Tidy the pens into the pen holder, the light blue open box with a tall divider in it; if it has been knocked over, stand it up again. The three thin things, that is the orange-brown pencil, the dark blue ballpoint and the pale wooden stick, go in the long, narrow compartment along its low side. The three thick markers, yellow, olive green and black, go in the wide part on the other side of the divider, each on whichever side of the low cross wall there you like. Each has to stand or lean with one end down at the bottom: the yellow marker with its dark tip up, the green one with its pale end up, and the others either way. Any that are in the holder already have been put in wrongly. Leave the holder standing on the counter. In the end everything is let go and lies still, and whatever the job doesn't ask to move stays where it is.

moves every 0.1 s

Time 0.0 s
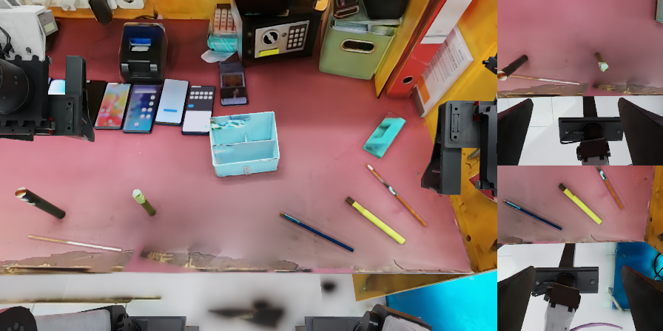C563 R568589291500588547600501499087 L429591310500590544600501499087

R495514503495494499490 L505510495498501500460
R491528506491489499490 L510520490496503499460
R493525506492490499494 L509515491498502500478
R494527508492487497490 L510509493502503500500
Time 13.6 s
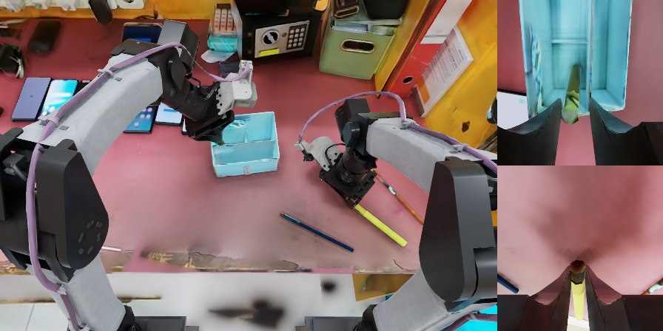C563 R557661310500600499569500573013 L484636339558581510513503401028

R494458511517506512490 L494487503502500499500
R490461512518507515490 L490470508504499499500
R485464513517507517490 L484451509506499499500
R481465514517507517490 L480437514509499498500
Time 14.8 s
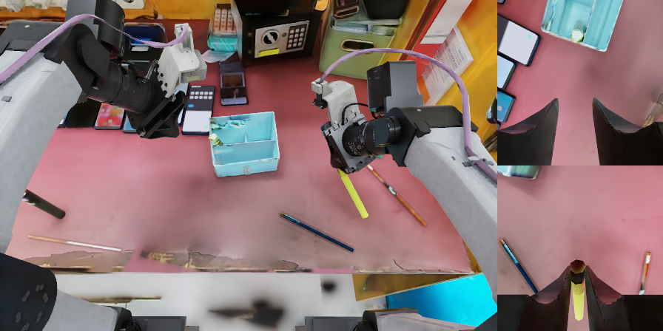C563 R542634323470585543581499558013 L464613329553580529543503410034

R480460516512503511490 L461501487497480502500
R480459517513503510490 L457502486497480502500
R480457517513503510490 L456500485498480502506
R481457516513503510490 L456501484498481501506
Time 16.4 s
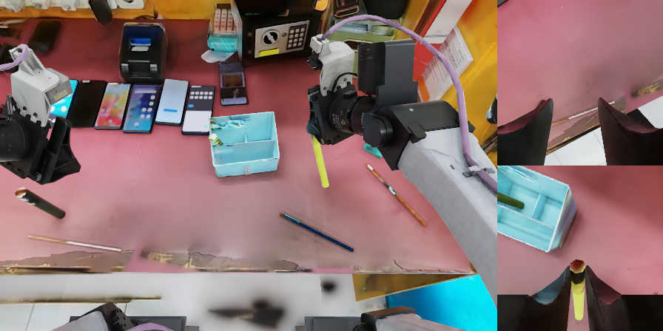C563 R528619335459566563586505550013 L419612310527581553588502452046

R489462510511502507490 L461508479497487499500
R490461511512502507490 L461509479497486499505
R491462510512503507490 L462510480498486499505
R493464508510503506490 L468511483498488499500
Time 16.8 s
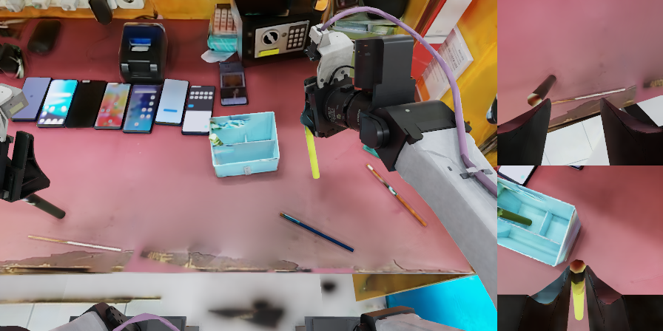C563 R525616337457561567587507549013 L408613303518581555594501466050

R494466506509503505490 L471511486498488499500
R495468507509502505490 L474511490499489499500
R496467507510502504490 L476512491498489498500
R497469506509502504490 L481512492498490497500
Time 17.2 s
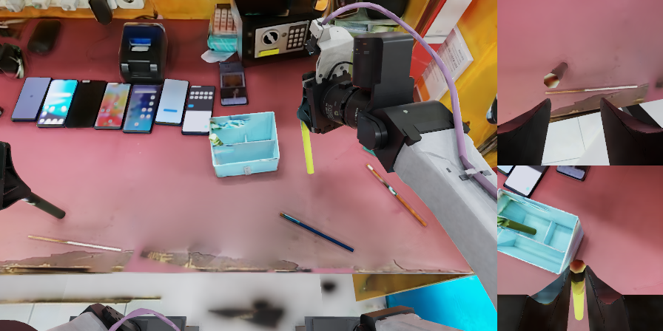C563 R523613339456557569587508548013 L399614299510581558598503479050

R497470505508502503490 L484512495498490497500
R498470505508502503490 L486514497498489497500
R498470505508502503490 L487513497497489497500
R498469505509502503490 L488513496497489497500
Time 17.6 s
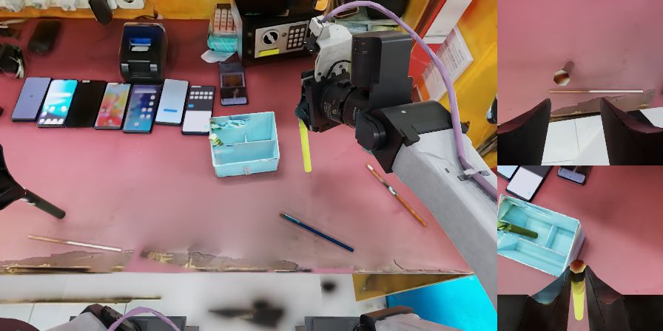C563 R522612339456556570588509548013 L396616299507580559599502486050

R498469505509502503490 L487512496497489498500
R499469505509502503490 L487512495497489498500
R499470504508502503490 L488511494496490498500
R499471503507501503490 L491510494496492498500
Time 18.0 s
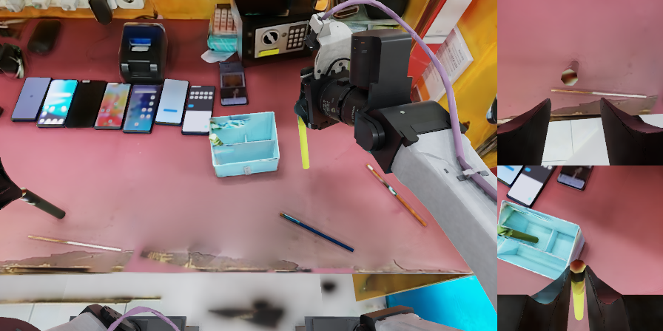C563 R522611340456554572588509547013 L393617299502580560600502494050

R500472503507501503490 L493509495497494498500
R500472503507501502490 L494508496497495498500
R500472503507501502490 L494507496497496499500
R500472503508501502490 L494506496497496499500
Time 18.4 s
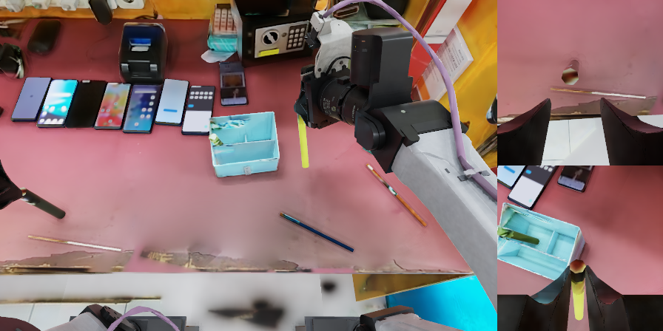C563 R522610341456553573588509547013 L393618299502580560600501496050

R500475502507501502490 L494506496497496499500
R500483501505500501490 L495506497497497499500
R500492501 L496506498498498499500
L498505500
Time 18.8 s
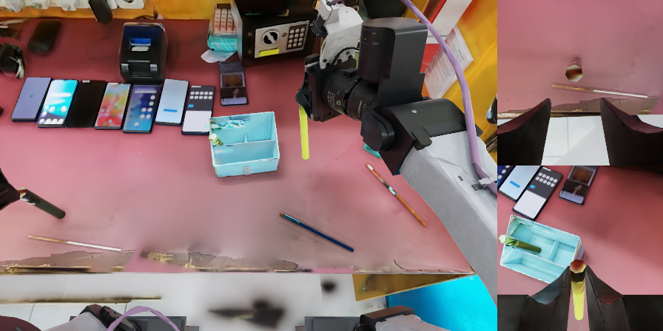C563 R522604341456548576588508547013 L392619298500581558600501498050

L499504500
L500503500
hold
hold
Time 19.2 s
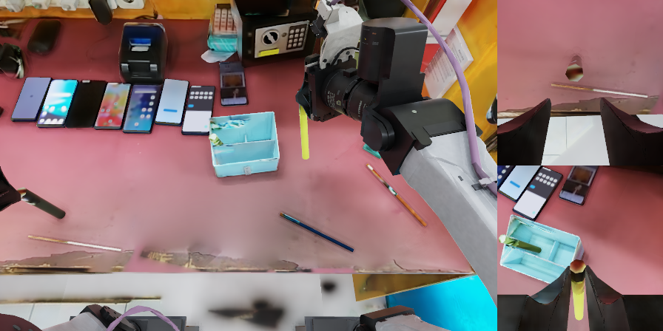C563 R522604341456548576588508547013 L391620298500582558600501499050

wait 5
R493502502501501502490 L503514503499501498500
R487503504503502505490 L507528506497502496500
R487507502501502504490 L509529505496502495500
R488516502500504507490 L506524509498501498500
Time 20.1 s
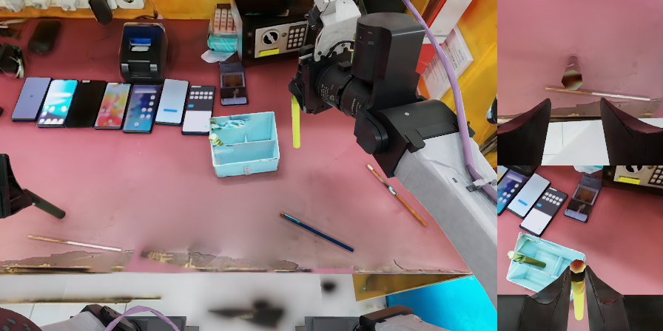C563 R518599344454538580588507548013 L392628299503583556600498499050

R488517505503506510490 L501518514501500501500
R486517506505508512490 L501516513
R487519506505509513490 L503515510500500500500
R491521505505509514490 L503511508
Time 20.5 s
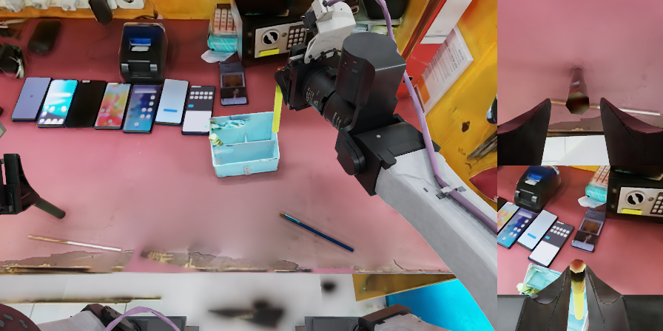C563 R512597347453521586588511546013 L390633302501582558600500499050

R495525505505510514490 L503507507
R499530504502509511490 L502504506
R502533504499508509490 L502502505500500501500
R504536503497506505490 L503500504
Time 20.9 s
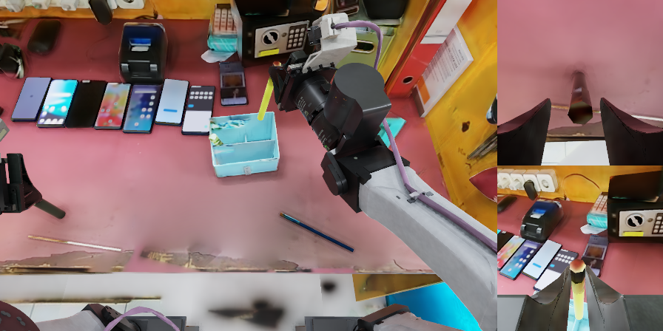C563 R510595350458500591589518542013 L390634304500582558600500500050

R504538501495504503490 L504500503
R502546500493503500490 L504499502
R501551499492502499490 L504498502
R500558499492501499490 L504498502500502501460
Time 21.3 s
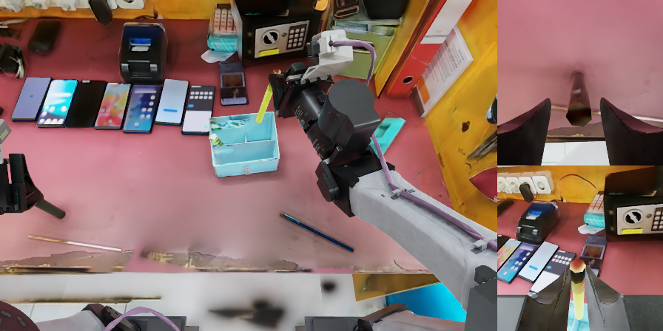C563 R510601351460497592590520539013 L390635304500582558600500500050

R501562498492501498490 L503497502500501501460
R501564497491501498490 L502497501500501501467
R501563496491501498490 L501497501501501501480
R500557496493501499490 L500497500501500500480
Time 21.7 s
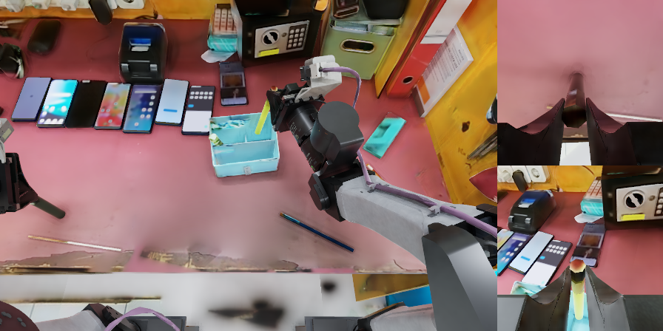C563 R510615352461498592590520539013 L391635304500582557600500499021

R500554496493501499490 L500498500501500500480
R501547495494501499490 L497483503502500502490
R502539495494501499490 L494469506504500503490
R502531494495501499490 L493467507504500504490
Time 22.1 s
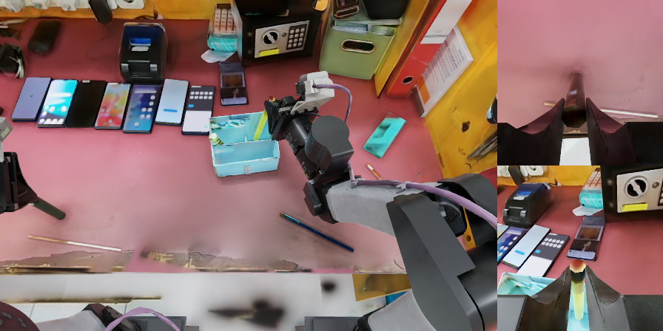C563 R509623353461497592590520539013 L391632304501582557600500499021

R502524494495501499490 L499460513505501505490
R503521494495501499490 L510459513504502503490
R503519494496501499490 L513459514504502503490
R503519494496501499490 L519462514503500502490
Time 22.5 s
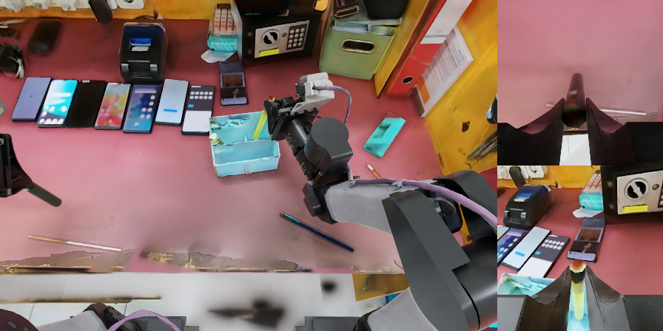C563 R509622353461496592590520539013 L395622307502581558600501495021

R503521493495501499490 L525467514502498500490
R503522493494501499490 L526472513501497499490
R503522494494501499514 L526473514501494499490
R502518495495500499513 L527474515501492498490
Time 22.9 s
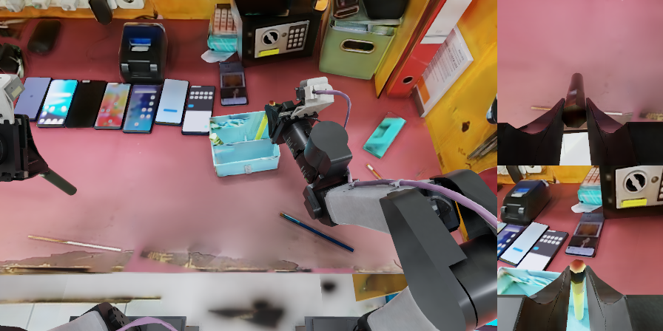C563 R510626352461498592590521538020 L407616311504582558600499494021

R501511497497500500510 L524476514501491498490
R500505498 L524476515501489498490
R500503499 L526477516500487498490
L521479514501488498490
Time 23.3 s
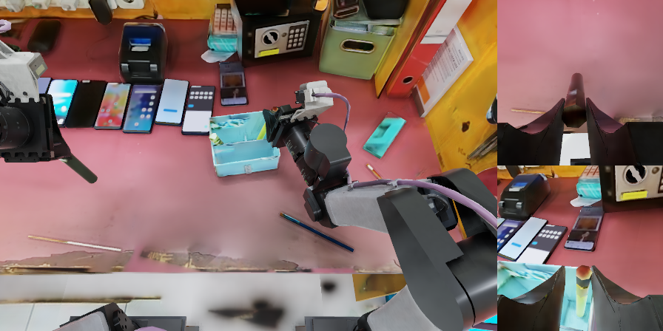C563 R510628352461500592590522538026 L418611316503582557600497499021

R502486501502500500500 L519482513501488498490
R504470503504501501500 L518484513500487498490
R506458504506501502500 L520484515500489498490
R508438507510501503500 L519486517500488498490
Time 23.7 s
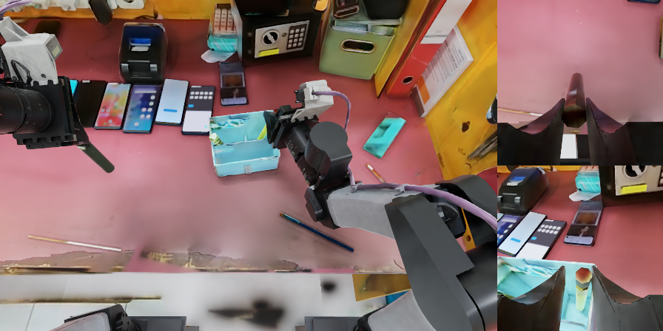C563 R510627351461504592590522537026 L427606320501582558600494506021

R508429509510500503500 L519489517499488498490
R509429510510500503500 L518491516498488498490
R509438509506498499500 L521490518499488498490
R507450506501495494500 L524489521499487497490
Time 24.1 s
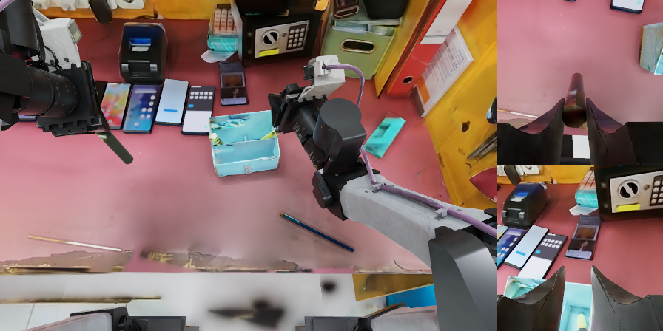C563 R512616352462506592591522536026 L436603324500583556599492513021

R504462501498492490500 L527489522499487497490
R502466496498489487500 L527490523500486497490
R502472491497488485500 L526491522500486498490
R502476488497487484500 L525491521500486498490
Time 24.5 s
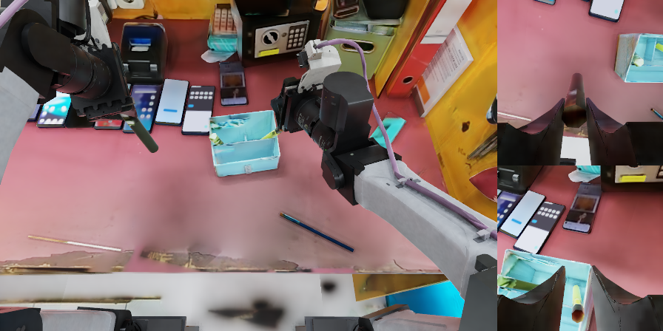C563 R513618349457529585590516540026 L448601329499584554597488521021

R503479485498486484500 L523492521500486498490
R503481483498486485500 L522493521500486498490
R504484481498486485500 L521494521500487499490
R504486480498486485500 L521495521501488499490
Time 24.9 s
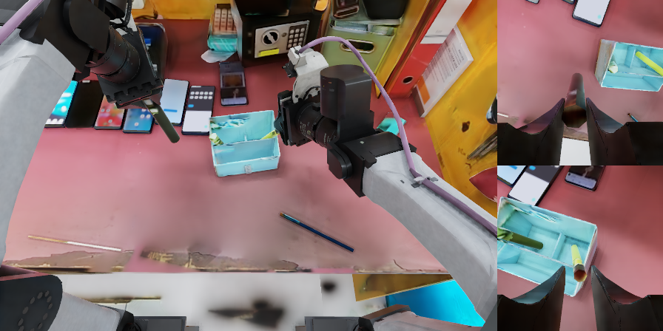C563 R514624341454549574587509548026 L456599333496585552595487528021

R504489478498486486500 L520497520501488499490
R502492476498485486500 L519498519500488499490
R501494475498485486500 L517498518500489499490
R499495475497484487500 L516499519501489499490
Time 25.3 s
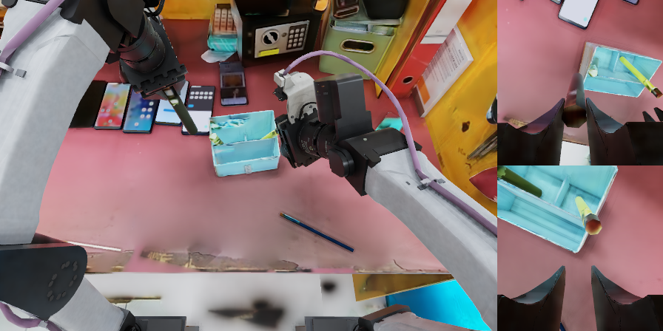C563 R518633328457571556581503558026 L465598337494586551592485537021

R498487487502488492500 L509499515501492500490
R499488489502489492500 L508501513501492500490
R500494483499488489500 L508502513500492500490
R500492488500490491500 L506503512500493500490
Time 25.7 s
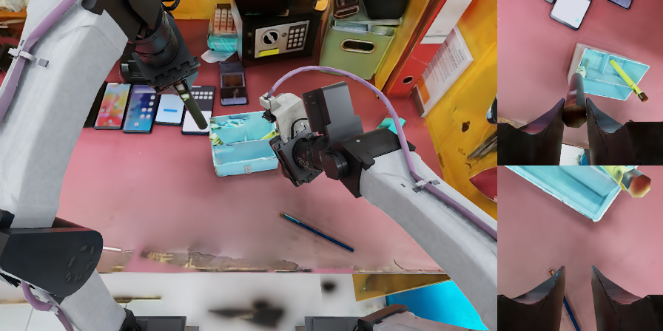C563 R518638319461581543575501567026 L469597339493586551589483542021

R501494490500490491500 L507504512500493500490
R502500486497489489500 L507504512500493500490
R503507480493488486500 L509503513500493500490
R503510481493487485500 L509505512500493500490
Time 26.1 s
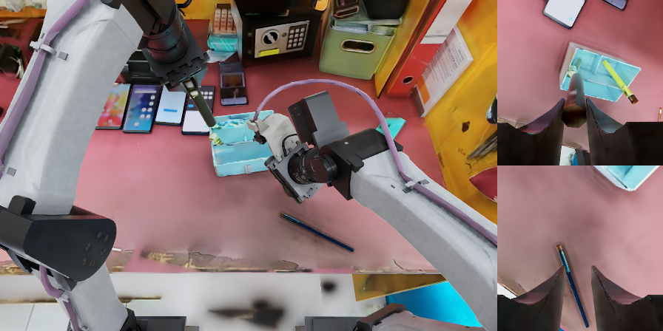C563 R520643309469590529568500574026 L473598341492587549587481546021

R502503492497490490500 L505505511500494501490
R502500495498491491500 L503505510500494501490
R502500495496491490500 L503503510501494501490
R500501495496491491500 L503504510501495502490
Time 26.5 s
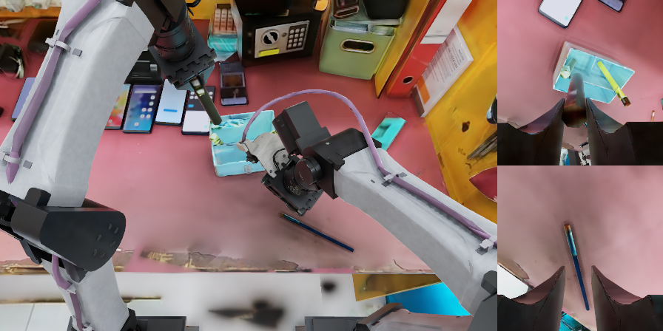C563 R521647303479596517561499579026 L475598342492587549585480549021

R500500498496491491500 L502505509500496502490
R500498500497492492500 L501505509500496502490
R499497502498493493500 L500505509500496502490
R498496503498493495500 L500504508500496502490
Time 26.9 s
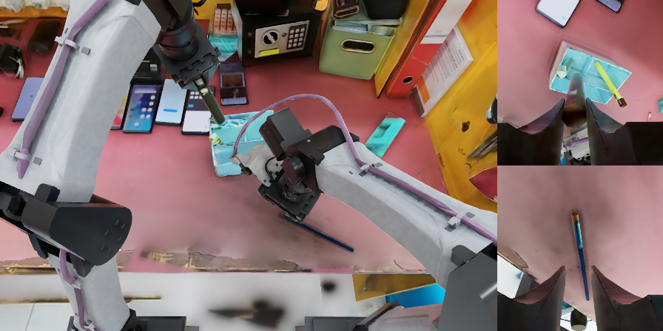C563 R523650299488599508556500583026 L476598343491587549584480551021

R498494504500494497500 L499504507500497502490
R497494505498493496500 L499505507500497502490
R498495503496492493500 L499506507500497502490
R498498503494491492500 L500506507499497502490
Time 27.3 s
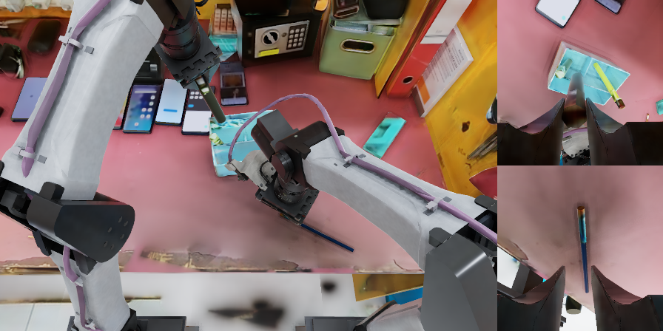C563 R523652298496600500552502585026 L476598343490587548583480553021

R498496505497493495500 L500505506499497502490
R497494508500495498500 L500503505
R496491509503496501500 L499502504
R495491508503497502500 L498502504
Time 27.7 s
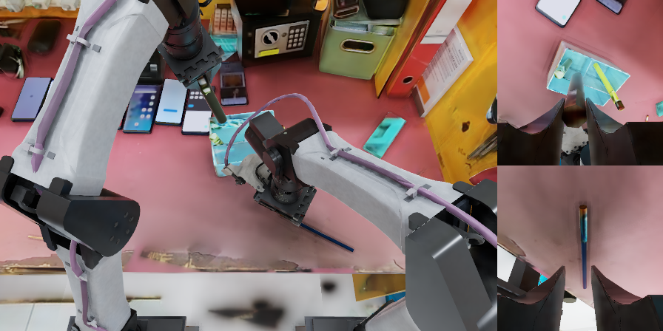C563 R524652298500600497550502587026 L477599344489587547582481554021

R496492507502497502500 L498502504
R496492507502497502500 L498502503
R496493506502498502500 L499502502
R497495504
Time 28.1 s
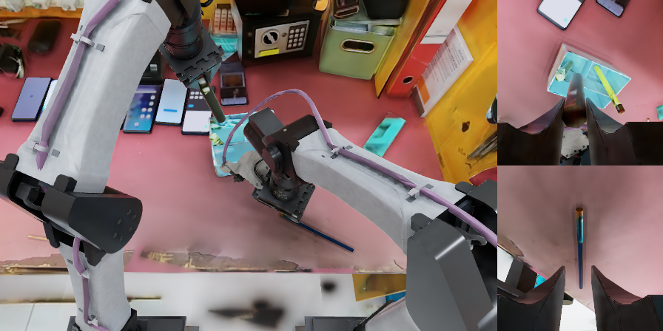C563 R523651299499600499548501588026 L476599344488587547582482555021

R498497501
R499498501
hold
hold
L500510497498496498490
